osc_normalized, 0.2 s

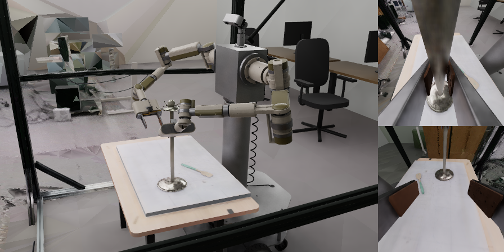R 458 -111 220, -7 86 -51, 100 9 0, 84. L 444 183 267, -8 -86 -51, -100 9 -1, 18. Camera 901 1677 880, -32 -88 -34, -94 34 0

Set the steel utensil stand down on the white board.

[0.000, 0.000, 0.000, 0.000, 0.000, 0.000, -1.00, 0.003, -0.053, 0.114, 0.000, 0.004, 0.006, 1.00]
